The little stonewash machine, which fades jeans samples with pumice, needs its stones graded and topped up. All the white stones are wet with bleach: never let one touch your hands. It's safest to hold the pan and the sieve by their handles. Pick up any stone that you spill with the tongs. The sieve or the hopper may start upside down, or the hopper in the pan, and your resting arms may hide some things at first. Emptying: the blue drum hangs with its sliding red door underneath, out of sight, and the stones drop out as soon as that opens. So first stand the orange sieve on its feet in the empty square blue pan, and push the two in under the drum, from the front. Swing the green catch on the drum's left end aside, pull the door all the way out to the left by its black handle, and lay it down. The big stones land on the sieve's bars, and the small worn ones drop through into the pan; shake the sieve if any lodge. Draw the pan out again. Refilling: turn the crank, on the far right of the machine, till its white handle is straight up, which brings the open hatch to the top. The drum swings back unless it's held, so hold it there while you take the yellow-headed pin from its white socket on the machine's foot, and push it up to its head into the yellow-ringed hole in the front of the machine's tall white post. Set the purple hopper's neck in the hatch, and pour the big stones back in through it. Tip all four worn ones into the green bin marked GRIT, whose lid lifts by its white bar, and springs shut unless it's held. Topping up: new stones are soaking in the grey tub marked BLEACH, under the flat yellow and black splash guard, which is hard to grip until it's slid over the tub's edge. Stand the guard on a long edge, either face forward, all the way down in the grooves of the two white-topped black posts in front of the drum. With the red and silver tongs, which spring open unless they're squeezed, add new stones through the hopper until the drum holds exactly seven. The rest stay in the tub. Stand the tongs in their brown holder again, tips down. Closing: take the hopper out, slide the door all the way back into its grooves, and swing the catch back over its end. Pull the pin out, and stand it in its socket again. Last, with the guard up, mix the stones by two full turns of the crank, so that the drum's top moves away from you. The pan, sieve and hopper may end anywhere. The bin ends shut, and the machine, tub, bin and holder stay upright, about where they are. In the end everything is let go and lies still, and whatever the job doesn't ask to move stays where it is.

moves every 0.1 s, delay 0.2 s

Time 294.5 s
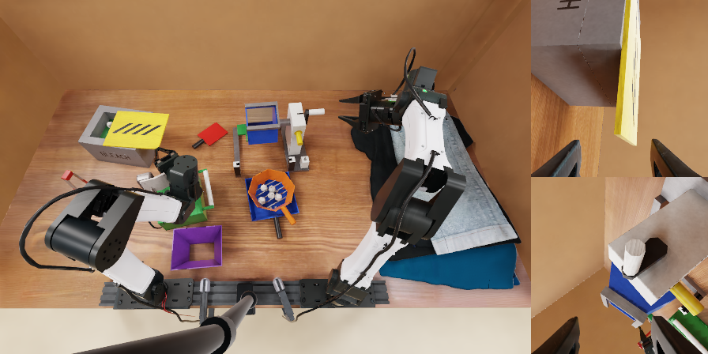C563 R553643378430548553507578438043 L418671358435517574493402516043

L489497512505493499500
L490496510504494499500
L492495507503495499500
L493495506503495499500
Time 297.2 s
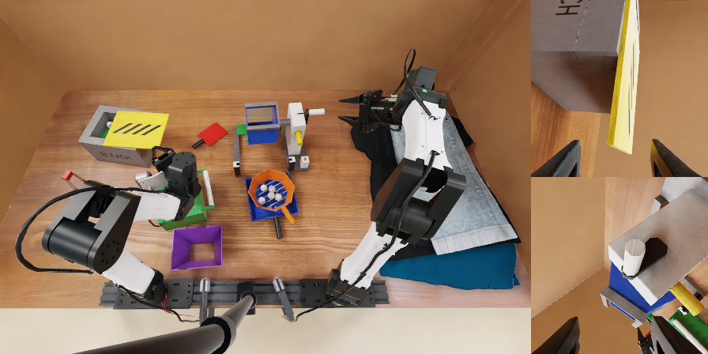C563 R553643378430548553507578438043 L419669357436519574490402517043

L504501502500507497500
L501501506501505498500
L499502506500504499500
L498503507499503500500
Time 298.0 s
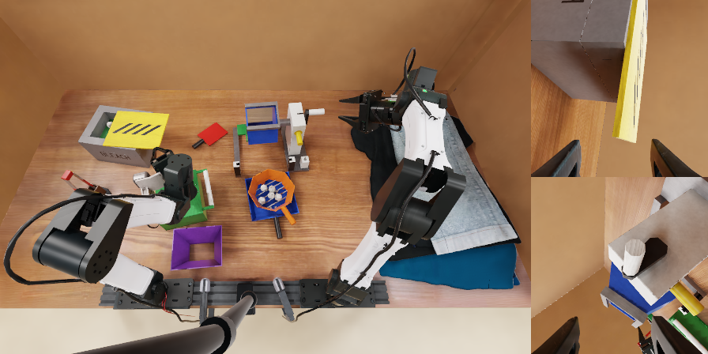C563 R553643378430548553507578438043 L418670359440522577487402518043

L503498505500503501500
L503498504
L503498503
L503499503
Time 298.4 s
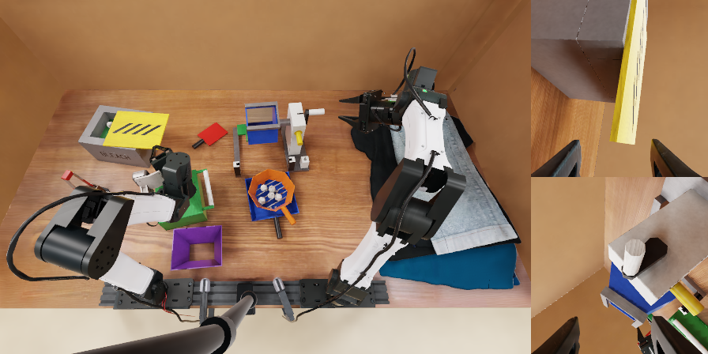C563 R553643378430548553507578438043 L418670360441521578487402517043

L503499502
L503498502
L503498502
L503498502
L503498502
L503498502
L503498502
L503498502
L502499502
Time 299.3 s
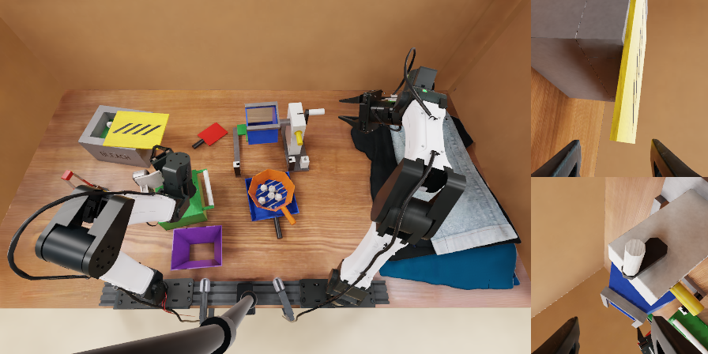C563 R553643378430548553507578438043 L418670360441521578488402518043

L501499501
hold
hold
hold
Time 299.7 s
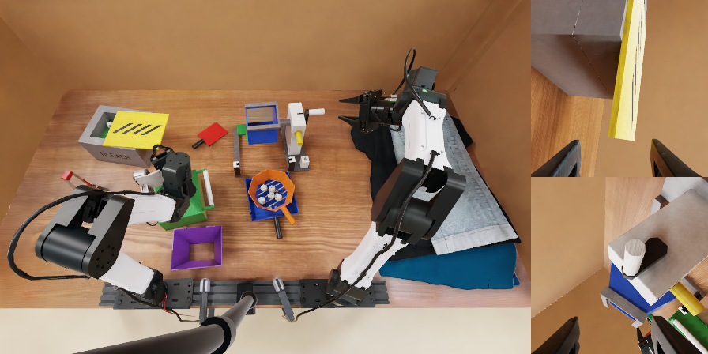C563 R553643378430548553507578438043 L418670360442521579488402518043

L496501507499500500500
L492502512
L490503514498501500500
L492504513
L495503511
L497503510
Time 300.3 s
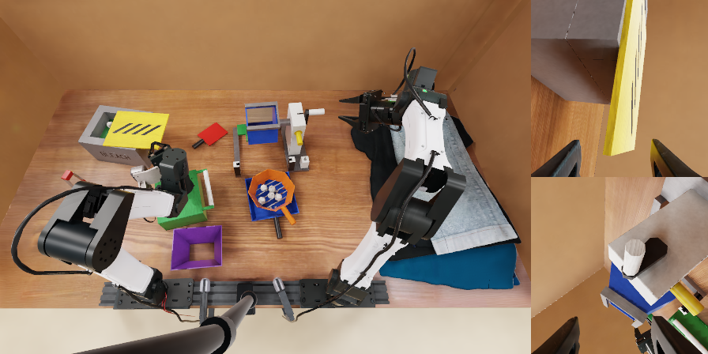C563 R553643378430548553507578438043 L415671364442522578488403519043

L497503509
L496503509
L495503508
L496502506
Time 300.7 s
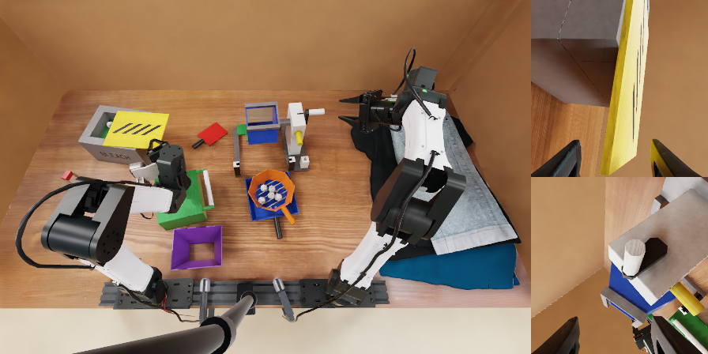C563 R553643378430548553507578438043 L414671367443523579488403519043

L498502504
L500501503
L500501502
hold
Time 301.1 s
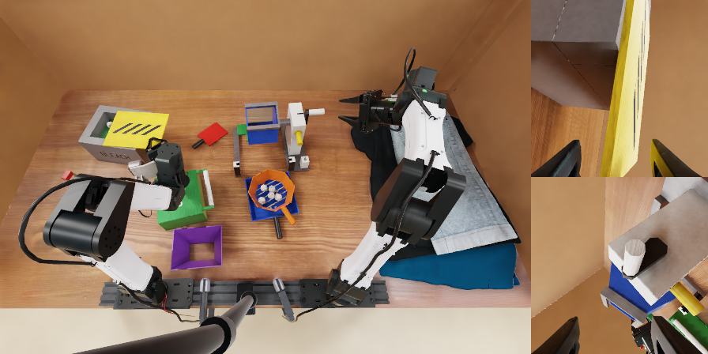C563 R553643378430548553507578438043 L413672368443523579488403520043

hold
hold
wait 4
L500500500500500500460
L500500500500500500460
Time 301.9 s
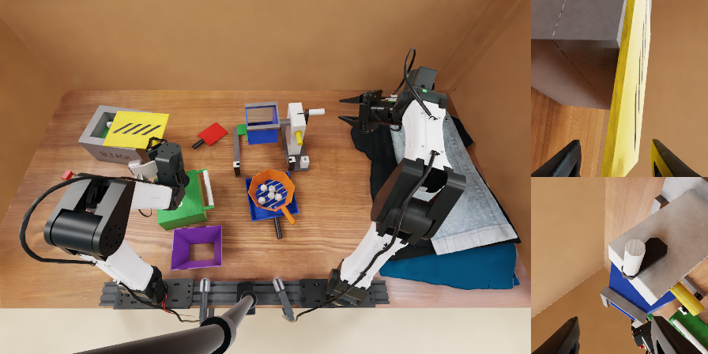C563 R553643378430548553507578438043 L413672369443523579488403520043

L500500500500500500482
L500507497497500500492
L500509496496500499493
L500509496497500499493
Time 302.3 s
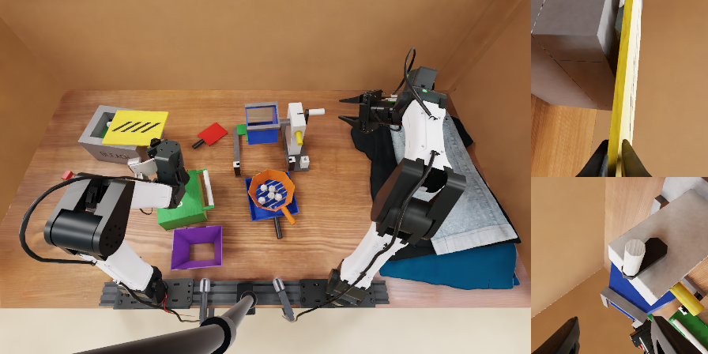C563 R553643378430548553507578438043 L413669370442520579488402517008

L500508496
L500509495497500499493
L500509495497500499493
L500509495497500499493
L500510495497500499493
L500510495497500499493
L500510495496500499493
L500510495496500499493
L500509496
L500508496
L500508495
L500508495
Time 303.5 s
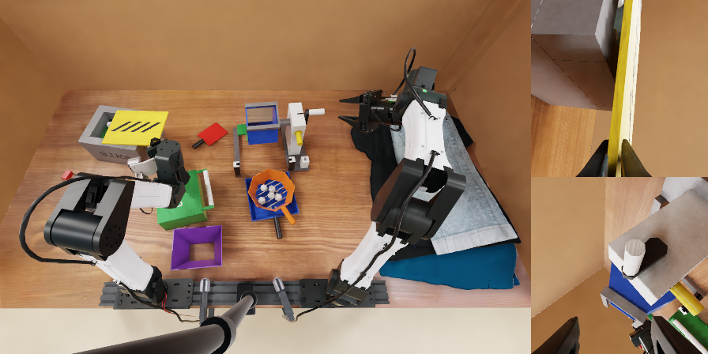C563 R553643378430548553507578438043 L413669370442520579488402517008

L500508495
L500509495
L500509495
L500509495
L500509495
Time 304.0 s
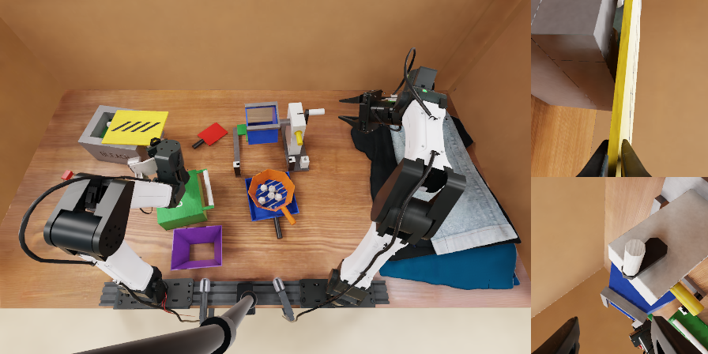C563 R553643378430548553507578438043 L413669370442520579489402517008

L500509495
L500509495
L500509496
L500509496
L500509496
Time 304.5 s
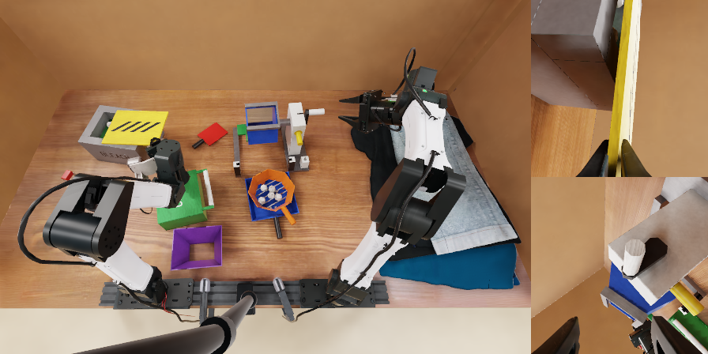C563 R553643378430548553507578438043 L413669370442521579488402517008

L500493495
L500478495
L502461491498504503493
L505447490500506506493
L509434485501511511494
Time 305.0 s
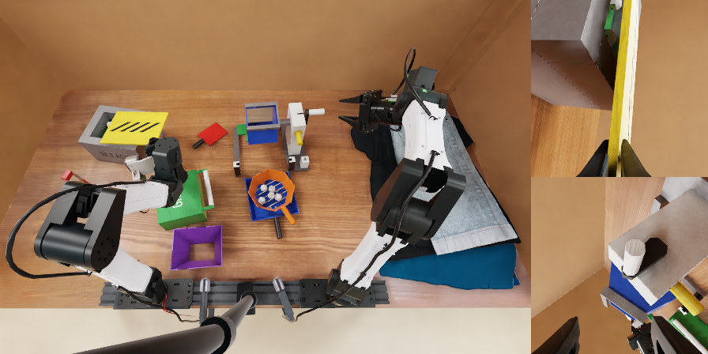C563 R553643378430548553507578438043 L413665368443526578489403523007

L513428483500515515500
L516424485502517518500
L519430488501518520500
L522441493500519522496
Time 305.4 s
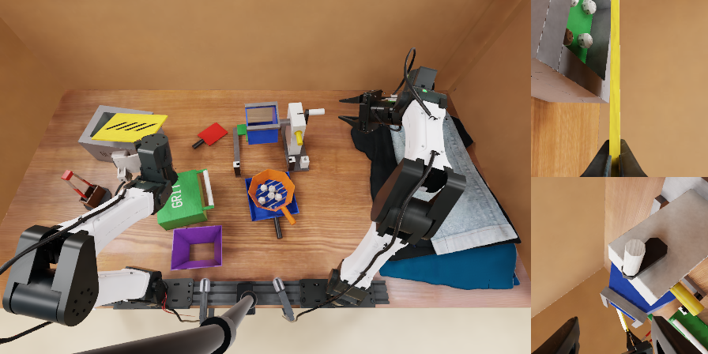C563 R553643378430548553507578438043 L415649360452526584504405532005

L524443496500519522496
L525444498501519523496
L525444499502519523496
L524447500503519523496
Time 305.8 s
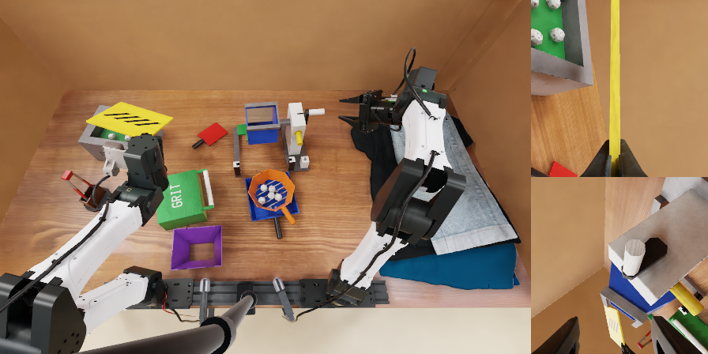C563 R553643378430548553507578438043 L420643357462526589525411537005

L524450500503519522496
L525452500503519522496
L526452499503519522496
L526452499504519523496
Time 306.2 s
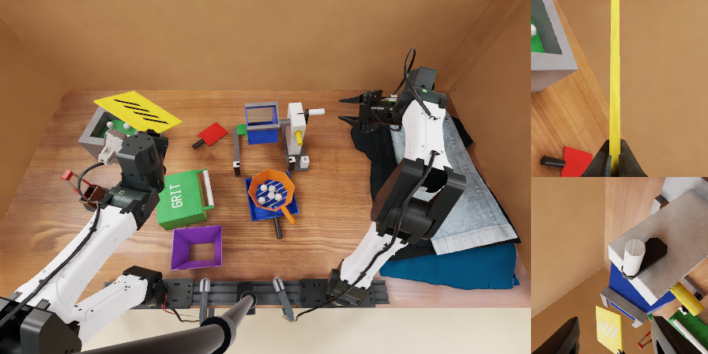C563 R553643378430548553507578438043 L426639356475527593549421537005

L526451499505519522496
L525451499505519522496
L525452499505519522496
L525452498506520521496
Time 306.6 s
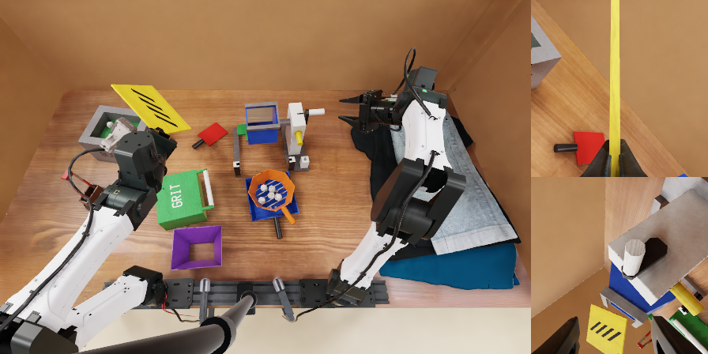C563 R553643378430548553507578438043 L433636355487532594570436531005

L525452497507520521496
L524453496508522520496
L524454496509522519496
L524455495510524518496
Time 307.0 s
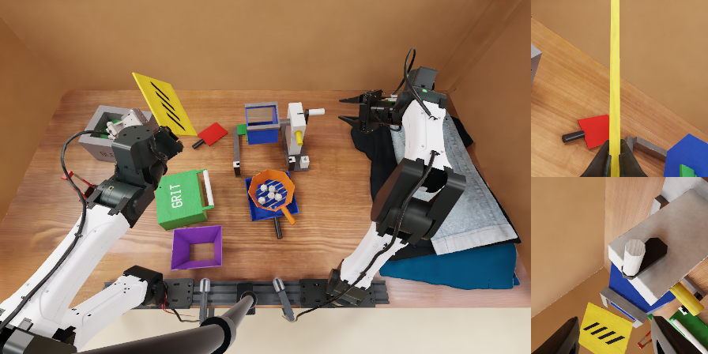C563 R553643378430548553507578438043 L439634353499537593586452519005

L523456494510524517496
L523457493511525516496
L521457493512525515496
L520458492513526514496
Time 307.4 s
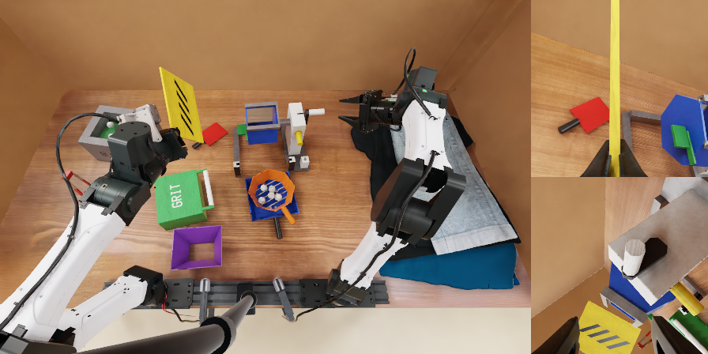C563 R553643378430548553507578438043 L446633351516542589594466499005

L520459491514527513496
L520460490514528512496
L520461489515529511496
L520462489516530510496
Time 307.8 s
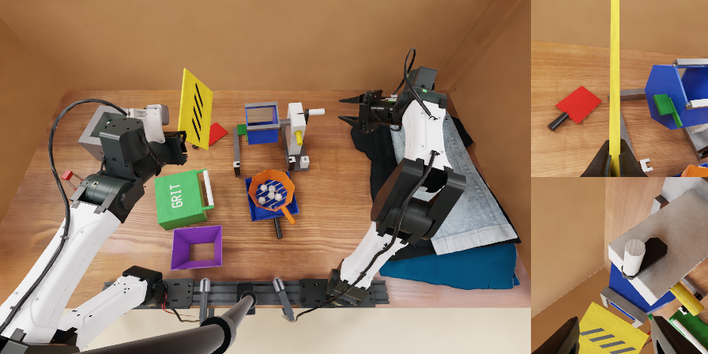C563 R553643378430548553507578438043 L450633348532546583594476477005

L521464489516530510496
L521466489515531509496
L521468489515531509496
L521471491515531509496
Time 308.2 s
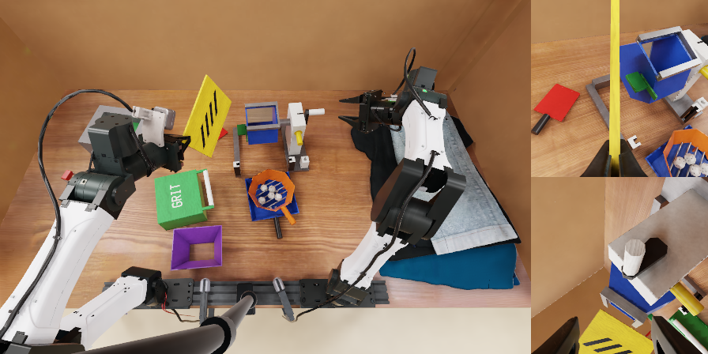C563 R553643378430548553507578438043 L454632343550548572586483452005

L521471491516532508496
L522472494516532508496
L522473495517531508496
L523476499517531509496
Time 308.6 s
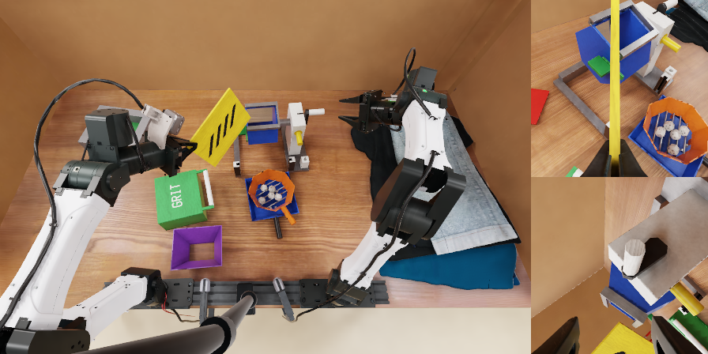C563 R553643378430548553507578438043 L459633339566554552568486428005

L523478502516531509496
L525482509515530510496
L528484513515530510496
L532489521514529511496
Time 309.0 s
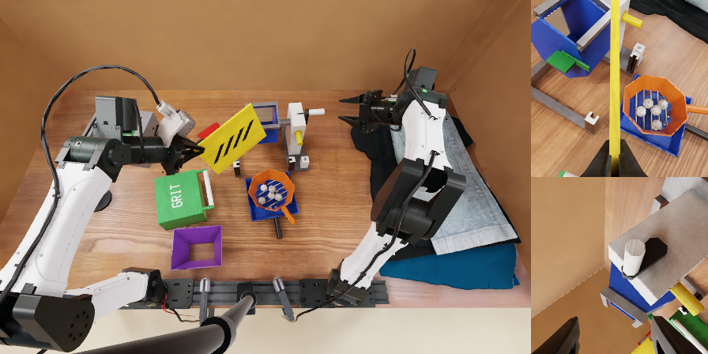C563 R553643378430548553507578438043 L463635338572560535551488415005

L533493527512527512496
L533497534511522512496
L530499538511518512496
L527499537510515511496
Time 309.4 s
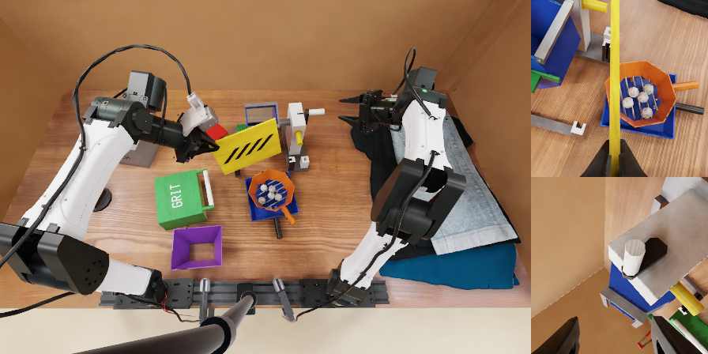C563 R553643378430548553507578438043 L473639343570570513529489405005

L524499536509513510496
L522498533509511509496
L520497530510510507496
L518495526510509505496
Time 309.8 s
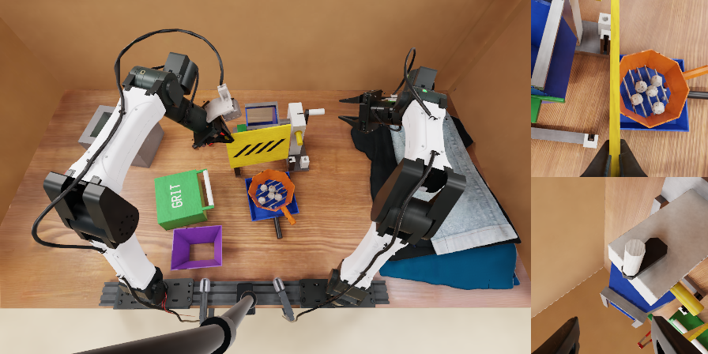C563 R553643378430548553507578438043 L480644353560580502518488402005

L516494522509508504496
L515493520509507503496
L513492515510506501496
L509491509510505499496
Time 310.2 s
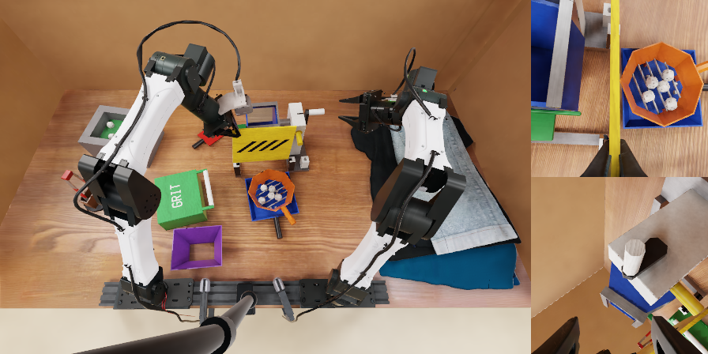C563 R553643378430548553507578438043 L483646357555584498514488402005

L507490503510504498496
L506489501510504497496
L505488497510504497496
L504480495512504496496
